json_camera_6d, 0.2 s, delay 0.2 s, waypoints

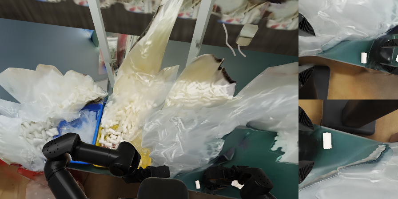R 302 419 1128, -40 45 80, -3 -87 48, 56. L 63 399 1083, 52 37 77, 8 87 -48, 55. Camera 1252, 0 -49 -87
{"right": {"position": [0.302, 0.419, 1.128], "rotation": [-0.917, -0.171, -0.360, -0.027, -0.874, 0.484], "gripper": 0.056}, "left": {"position": [0.063, 0.399, 1.083], "rotation": [0.848, -0.315, -0.426, 0.083, 0.873, -0.480], "gripper": 0.055}}

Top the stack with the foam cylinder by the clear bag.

{"right": {"position": [0.276, 0.429, 1.122], "rotation": [-0.910, -0.124, -0.396, -0.091, -0.872, 0.482], "gripper": 0.056}, "left": {"position": [0.062, 0.400, 1.083], "rotation": [0.848, -0.310, -0.430, 0.075, 0.873, -0.481], "gripper": 0.056}}
